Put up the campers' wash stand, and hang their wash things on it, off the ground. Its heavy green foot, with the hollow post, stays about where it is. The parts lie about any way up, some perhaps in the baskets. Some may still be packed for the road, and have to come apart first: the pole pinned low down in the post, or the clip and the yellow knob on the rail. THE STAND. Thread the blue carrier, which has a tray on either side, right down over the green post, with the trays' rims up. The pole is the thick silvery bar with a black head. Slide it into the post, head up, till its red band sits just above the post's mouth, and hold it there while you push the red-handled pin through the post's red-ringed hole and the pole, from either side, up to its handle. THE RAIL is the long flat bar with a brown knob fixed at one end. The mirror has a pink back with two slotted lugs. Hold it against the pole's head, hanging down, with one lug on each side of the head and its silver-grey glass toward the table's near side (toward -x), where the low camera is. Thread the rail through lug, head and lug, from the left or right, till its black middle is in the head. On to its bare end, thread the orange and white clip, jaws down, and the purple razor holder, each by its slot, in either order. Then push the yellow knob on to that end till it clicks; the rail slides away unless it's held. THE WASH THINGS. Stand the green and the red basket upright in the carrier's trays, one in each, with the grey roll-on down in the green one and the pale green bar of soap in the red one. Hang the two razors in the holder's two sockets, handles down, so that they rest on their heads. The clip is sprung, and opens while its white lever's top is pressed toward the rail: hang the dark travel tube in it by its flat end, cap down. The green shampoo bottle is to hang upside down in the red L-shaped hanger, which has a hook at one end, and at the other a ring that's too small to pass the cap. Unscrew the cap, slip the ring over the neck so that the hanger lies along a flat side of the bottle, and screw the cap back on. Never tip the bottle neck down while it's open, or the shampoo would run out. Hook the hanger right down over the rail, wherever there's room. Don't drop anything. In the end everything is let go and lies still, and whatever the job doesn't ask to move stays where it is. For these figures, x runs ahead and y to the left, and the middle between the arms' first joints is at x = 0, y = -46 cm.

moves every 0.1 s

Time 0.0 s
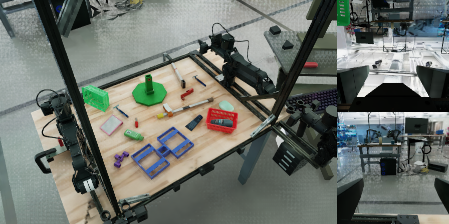C548 R554712594442498582582502558080 L370715476458502591409499458080

R490500489498496496500 L509499505498504497500
R479500479495493493500 L519500510496509494500
R475499474494491491500 L525499511494512493500
R475499474494491491500 L525500511494511493500
R477499476495492492500 L523499510494510493500
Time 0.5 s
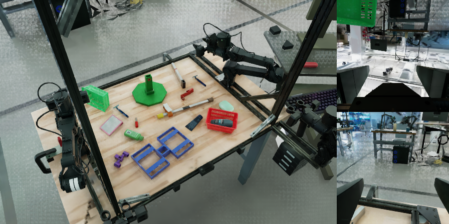C548 R544712583432512572573497569080 L380715480473513596404506473080

R476500475495492492500 L524499509494510493495
R475500474494491491500 L525500509493510494495
R476499475494491491500 L526499509493511495500
R477498475495491492500 L527499507493511495500
R476497474495491492500 L528499507492510495500
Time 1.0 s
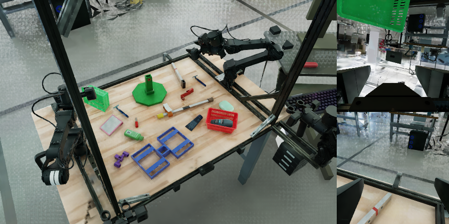C548 R532711570425529559560493580080 L393714484493526596401513489076

R477497475495492493500 L528500506492510495500
R477498475494492492500 L528500505492510496500
R476499474494491492500 L531500504492511496500
R476499475494491492500 L531500504492510496500
R476499475495491492500 L532500502492510497495
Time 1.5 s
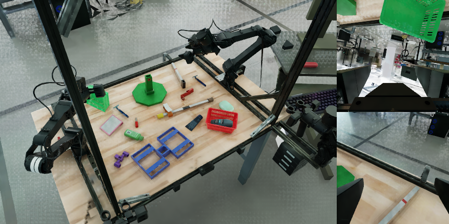C548 R520712558423545545547493588080 L406713486511537592402520504076

R475499474495491491500 L534501501491510498495
R476499474495491491500 L533502500492510498500
R477499475494491492500 L534502498492510499500
R477499474494491492500 L535504496490511500500
R477499475495491491500 L536503496490510500500
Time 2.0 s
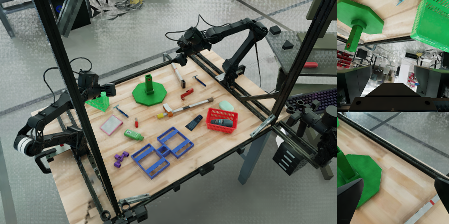C548 R507712544426561527531496595080 L425715486529553580405523519071

R480499478496492492500 L535504494491509501495
R483500481496493494500 L537505492491510501495
R484499483497494495500 L536505491491510502500
R490499489498496496500 L522503494494506501500
R497500496 L523504491495506501500
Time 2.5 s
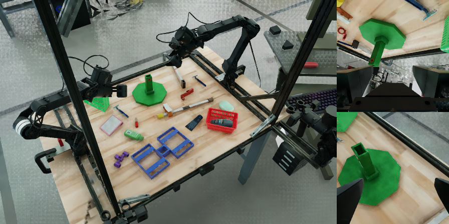C548 R500711536430569516521499598080 L441717482538563568408525529067

R500501500 L528506488494507503500
L535507485492509503500
L523505490494506502500
L522505489495506503500
L527507484495507504500
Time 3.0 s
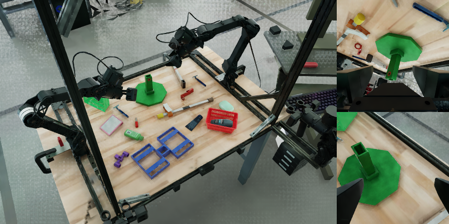C548 R500712536430570516521499598080 L454720476543571556411524538067

L532508480494508505500
L522506487496505503500
L520507485496506503495
L523509480495507504495
L528508475495508505500
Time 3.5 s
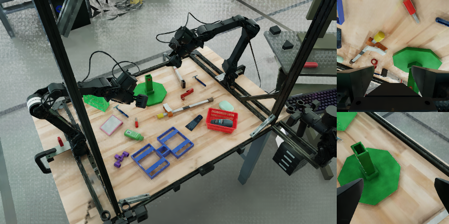C548 R500712536430570516521499598080 L467723467544578544414521547063

L519507483496505504500
L518507482497505504500
L520509478497506505500
L524511473496507506500
L516508482497505504500
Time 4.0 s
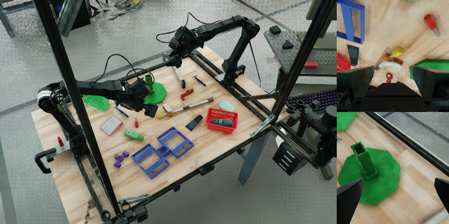C548 R500712536430570516521499598080 L477727456541584535418518554062

L515508480498505504500
L517510475498506505500
L520512469498507506500
L513508479498504504500
L511509479499504505500
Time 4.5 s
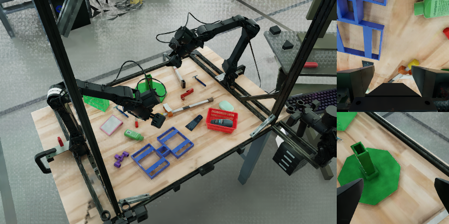C548 R500712536430570516521499598080 L485731445538588530422514560062

L513510473499505505500
L514513468499507506500
L510509478499505505500
L508510478500504505500
L508511473500505505500
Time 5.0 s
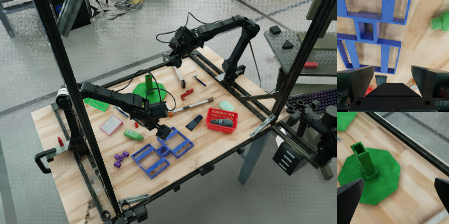C548 R500712536430570516521499598080 L491737432532591525427507568062

L508512470500506505500
L506509476500505504500
L503505488500502503500
L502505490500501502500
L502506489500502502500
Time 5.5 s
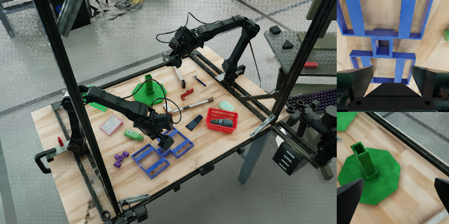C548 R500712536430570516521499598080 L493741422529593523431503572062

L502505487500503502500
L502505491
L501503492500501502500
L501503493
L500502495
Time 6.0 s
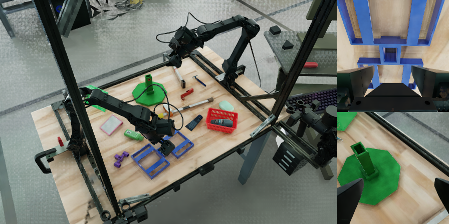C548 R500712536430570516521499598080 L494742418527593523432502574062

L501502495500501501500
L501502495
L500503495500502501500
L500502497
L500502499
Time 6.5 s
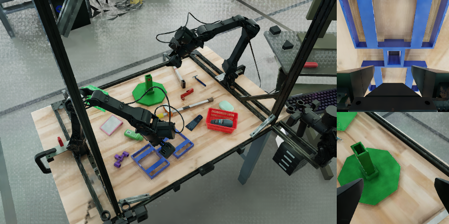C548 R500712536430570516521499598080 L494743416527594523433501575062

hold
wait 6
L502509503
L504516506
L506524508500499501500
L507527508
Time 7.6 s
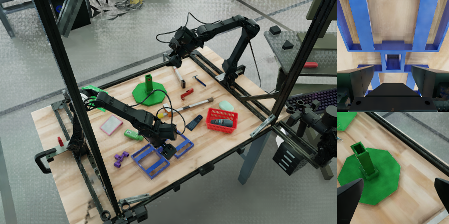C548 R500712536430570516521499598080 L496749418526594523433501575062

L506523507
L505519504
L503509502500500500460
L500503501500500500460
L500500500500500500460
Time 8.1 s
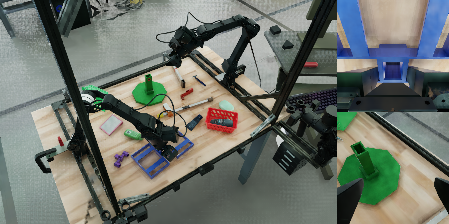C548 R500712536430570516521499598080 L498756420526594523433501574042

L499500500500500500460
L500499500500500500460
L500500500500500500460
L500489500
L499477500
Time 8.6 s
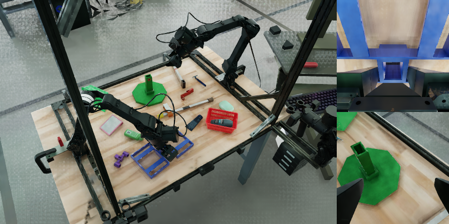C548 R500712536430570516521499598080 L497754420525594523433500574042

L500470500
L500471500
L500482499
L500494500
hold
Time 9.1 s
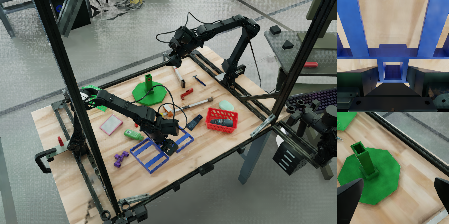C548 R500712536430570516521499598080 L497745420525594523433500574042

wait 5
R502493493500497505500 L502489506504501496490
R503486486499494510500 L502480511508502492490
R505479480499492514500 L504470517511502488490
R506475478500491516500 L504466520512503487490
R506475477500490517494 L505463521513503486490
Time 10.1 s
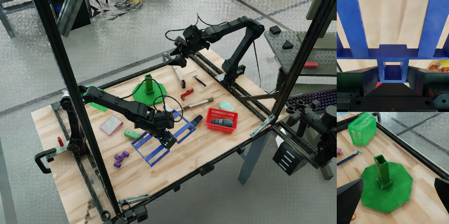C548 R502703528416554506509503600079 L499733427541584535436500577042

R507474477500489518494 L505463521513503486490
R507474477499489517493 L504464521513503486490
R507474476499490517500 L504463522513503485490
R507474476500490517500 L504462521514503485490
R508475476500489518500 L504462521514503486490
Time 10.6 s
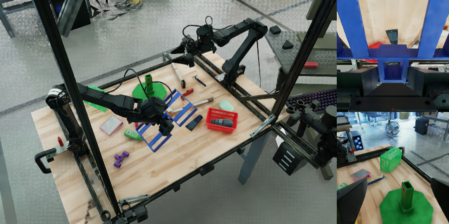C548 R504692517405530491492504600071 L501717436561564547440498580042

R507475478500490518495 L504463521513503486490
R507475477499490517495 L504462521513503485490
R508474476499489517495 L503462520513503485490
R508475476500489517500 L503463520513503486490
R508473477500490518500 L503463520513503486490
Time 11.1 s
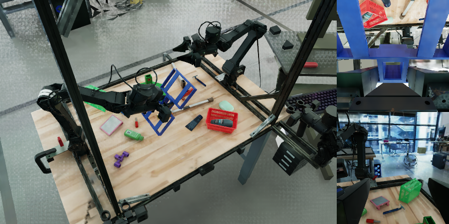C548 R507677504404497471471499596065 L504697448577532555444493583042

R508475477499490517500 L503462519513503486490
R508476477500490517500 L503462520514503485490
R508476476500489517500 L504462520514503485490
R508475477500490518500 L503463519514503486490
R509475477499490518500 L503461518513504486490
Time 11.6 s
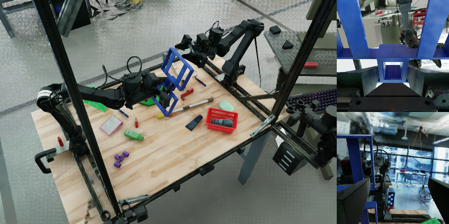C548 R510665491416469455456489589065 L506678458584499554446487583042

R509475477499490517500 L503463519513504486490
R508475477500490517500 L503462519514503486490
R507478480500491515500 L503463517513503486490
R506483484500493512500 L503465517513503487490
R504488491500496508500 L502477511508503491490
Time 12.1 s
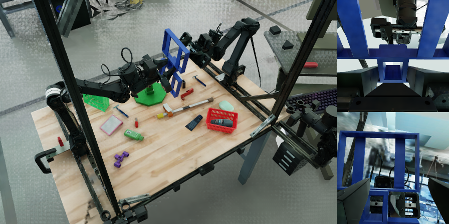C548 R514654481434450444447477582065 L507661467584469545448481583042

R501495497500498503500 L501480510507502492490
L502480509507502493490
L501479509507502492490
L501483507506501493490
L501491503503501496490
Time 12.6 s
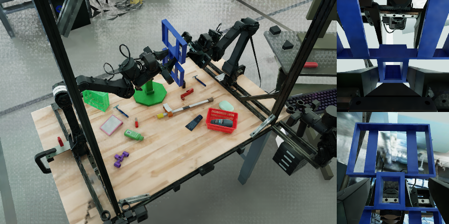C548 R514653481435449443447476581065 L508653471580455539448479583042

L500491503503501497490
L500491503503501497490
L500490504503501497490
L501492503502501498490
L501494502502500498490
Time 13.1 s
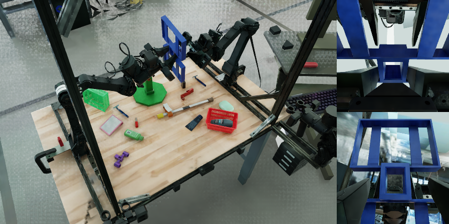C548 R514653481435449443447476581065 L509650473579451536448477582042

L500494502502500498490
L500494502502500498490
L500493502502501498490
L500495501
L500497501
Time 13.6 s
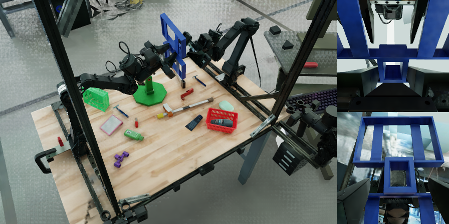C548 R514653481435449443447476581065 L509648474578448534448476582042

hold
hold
hold
hold
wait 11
R496499497
